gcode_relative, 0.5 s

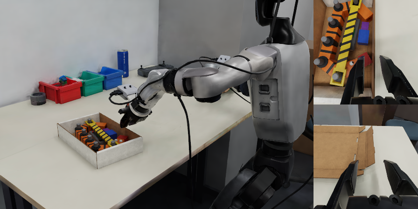R 297 -309 70, 2 -89 -45, -100 -3 2, 46. L 325 305 68, 65 -13 -75, -19 -98 0, 26. Camera -319 966 478, 58 -73 -35, -78 -62 0

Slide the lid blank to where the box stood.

T1 G91 G1 X0.7 Y0.2 Z0.5 A0.0 B0.0 C0.0 S47.8
T2 G91 G1 X0.4 Y1.1 Z16.8
